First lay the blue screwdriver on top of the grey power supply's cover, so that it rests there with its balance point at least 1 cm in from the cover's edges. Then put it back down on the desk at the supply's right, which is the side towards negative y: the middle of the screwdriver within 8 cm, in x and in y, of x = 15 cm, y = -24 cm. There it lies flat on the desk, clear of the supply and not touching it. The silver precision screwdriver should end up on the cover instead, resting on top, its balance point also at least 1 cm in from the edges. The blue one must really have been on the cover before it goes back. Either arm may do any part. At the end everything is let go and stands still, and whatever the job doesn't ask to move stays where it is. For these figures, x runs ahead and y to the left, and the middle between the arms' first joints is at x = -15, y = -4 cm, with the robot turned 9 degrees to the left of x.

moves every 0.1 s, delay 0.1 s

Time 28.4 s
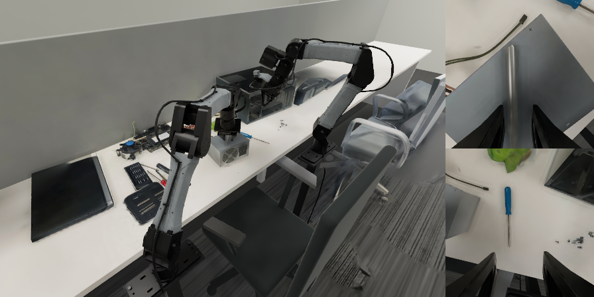C538 R547616478473595518554500584049 L505641445505595531599499488036

L497484514503499501500
L500474518505499501500
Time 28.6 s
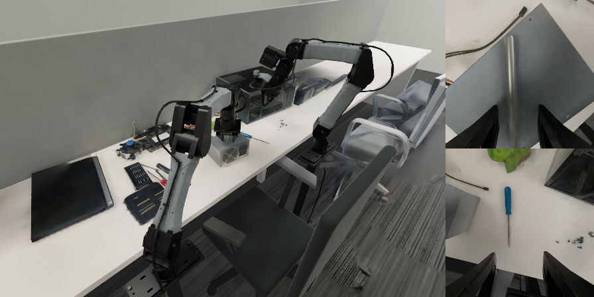C538 R547616478473595518554500584049 L505640444504596529599500487042

L499472515504499501500
L497469501504499501500
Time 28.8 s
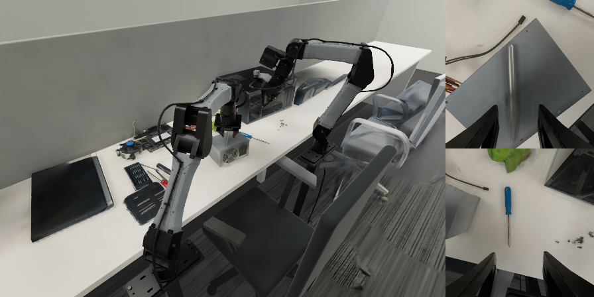C538 R547616478473595518554500584049 L505635444504596528599500487042

L495467489505499500500
L491466471504499501500
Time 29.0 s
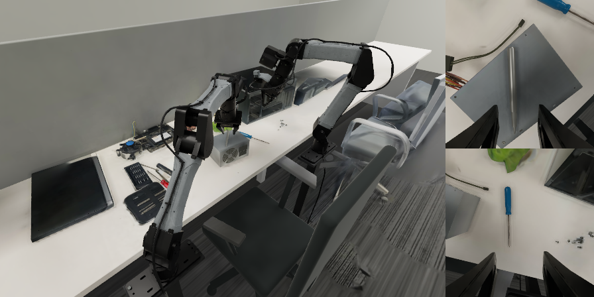C538 R547616478473595518554500584049 L505632443504596528599500487042

L488456460506498500500
L490457468509498499500
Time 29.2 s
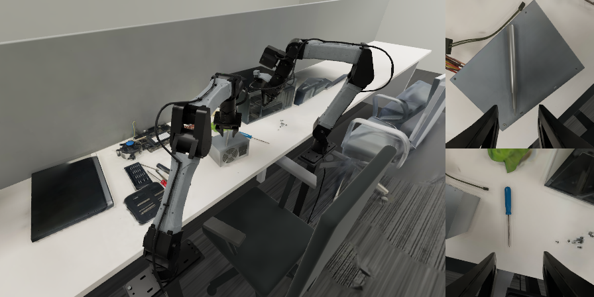C538 R547616478473595518554500584049 L504630436503597525599500487042

L491466478508498499500
L493482492506498501500
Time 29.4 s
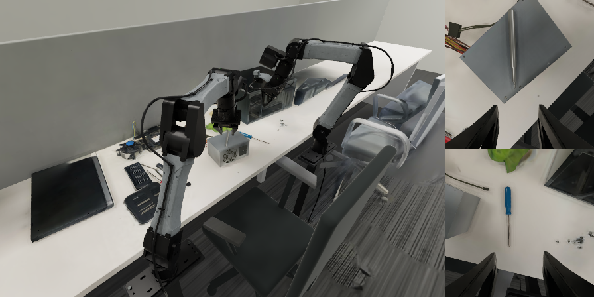C538 R547616478473595518554500584049 L503623429505596528599499486042

L495492502504497501500
L496495506504498501500
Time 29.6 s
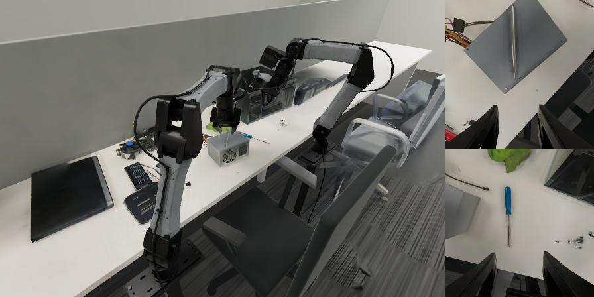C538 R547616478473595518554500584049 L503621427505596528599499486042

L496494507504498501500
L495494507504498501500
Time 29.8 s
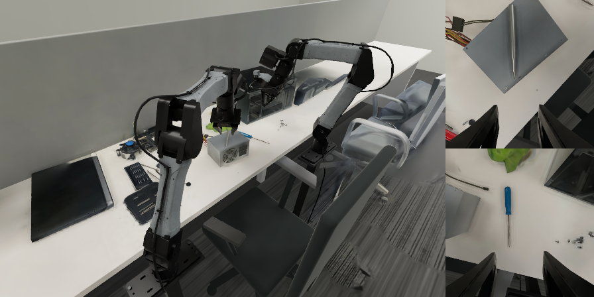C538 R547616478473595518554500584049 L503621427505596528599499487042

L495493508505498501500
L496494507504498501500
L495495505503498502500
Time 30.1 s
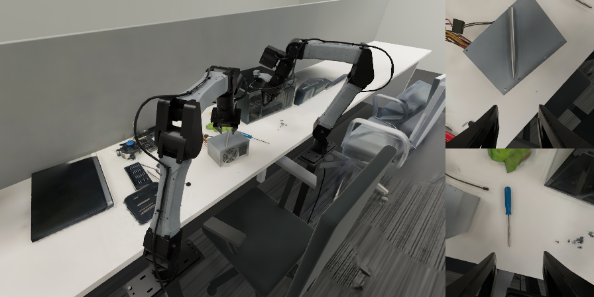C538 R547616478473595518554500584049 L503621428505595529599499487042

L495495503503499502500
L497495503
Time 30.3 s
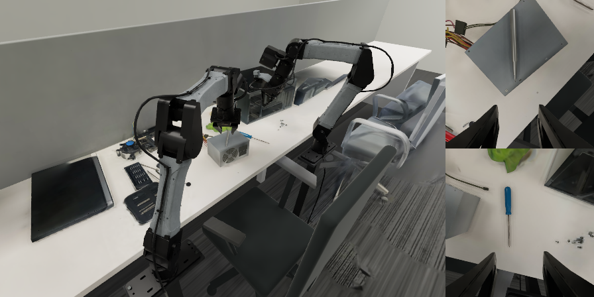C538 R547616478473595518554500584049 L502621428504595530599500487042

L498495502
L499497501
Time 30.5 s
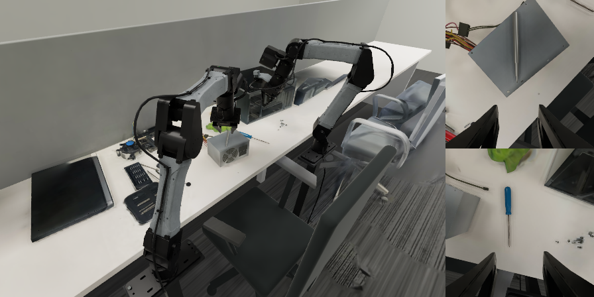C538 R547616478473595518554500584049 L502620428503595531599500488042

L500498500
L501498500
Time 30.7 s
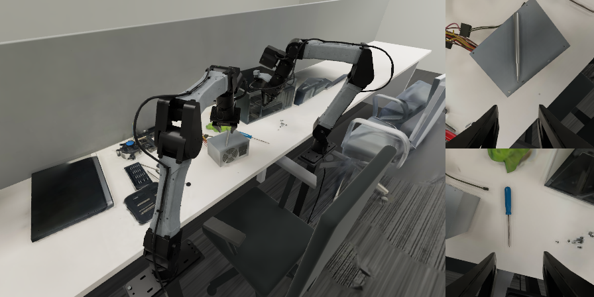C538 R547616478473595518554500584049 L502620428503595532599501488042

hold
hold
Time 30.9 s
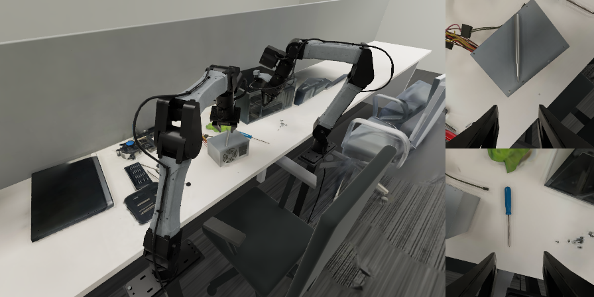C538 R547616478473595518554500584049 L502619428503595532599501488042

hold
hold
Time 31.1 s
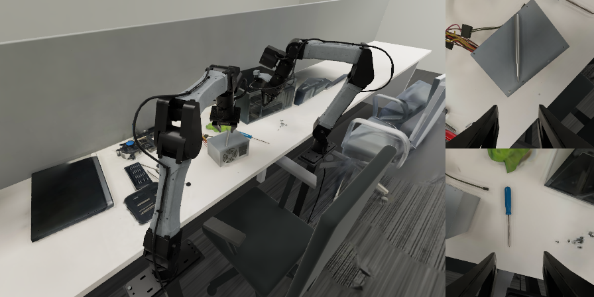C538 R547616478473595518554500584049 L502619428503595532599501488042

hold
hold
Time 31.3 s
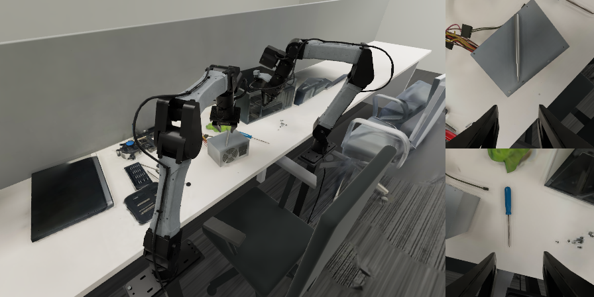C538 R547616478473595518554500584049 L502619428503595532599501488042

hold
hold
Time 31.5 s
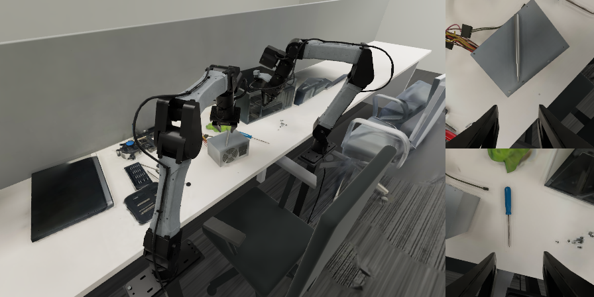C538 R547616478473595518554500584049 L502619429503595532599501488042

hold
hold
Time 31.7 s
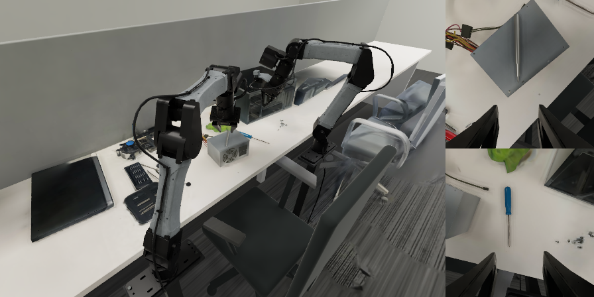C538 R547616478473595518554500584049 L502619429503595532599501488042

hold
hold
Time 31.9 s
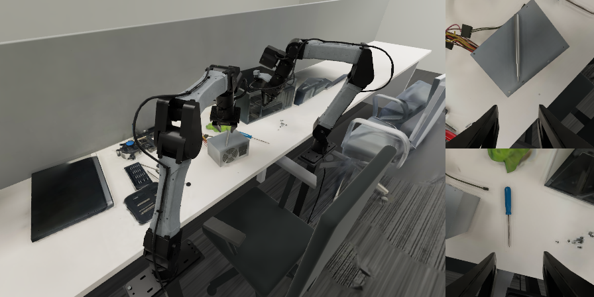C538 R547616478473595518554500584049 L502619429503595532599501488042

hold
hold
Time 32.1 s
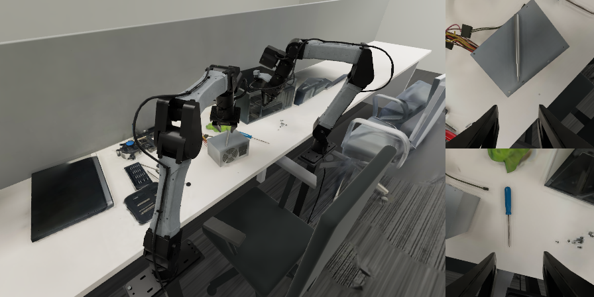C538 R547616478473595518554500584049 L502619429503595532599501488042

done
